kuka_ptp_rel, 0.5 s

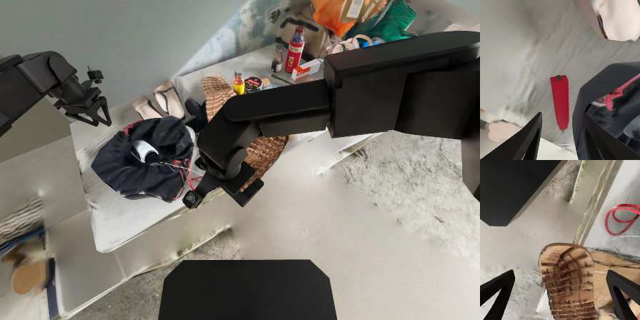R joints -69 5 103 -88 -53 47 72, 427 46 97, 4 -5 -100, 69 73 0, 100. L joints 57 -42 -62 41 79 -16 -82, 623 419 89, -11 -20 -98, -15 -97 21, 43. Torso joints 140. Base. Camera 220 23 558, 51 0 -86, 0 -100 0

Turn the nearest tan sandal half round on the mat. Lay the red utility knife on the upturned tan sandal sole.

R: PTP_REL {A1 -1.36, A2 -2.56, A3 4.46, A4 1.06, A5 4.68, A6 2.98, A7 -3.41}
R: GRIP(99.3)
L: PTP_REL {A1 2.22, A2 -0.64, A3 -6.50, A4 0.00, A5 4.21, A6 0.29, A7 1.99}
L: GRIP(44.1)
